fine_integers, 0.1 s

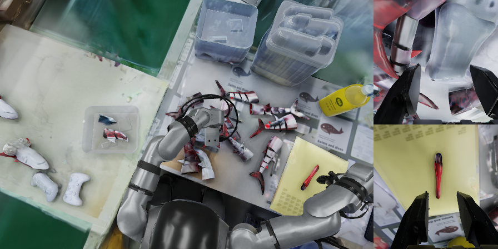R 193 -419 115, 0 1 -100, 48 87 0, 34. L 346 -20 24, 16 3 -99, -24 97 -1, 60. Camera 149 39 858, 20 2 -98, 19 -98 2
19314,-41889,11513,-7842,-30374,-84,3401,34582,-2010,2420,-3549,29623,146,5950

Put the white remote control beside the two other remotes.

19323,-41876,11530,-7854,-30382,-98,3450,34833,-1498,1347,-3544,29625,316,5635
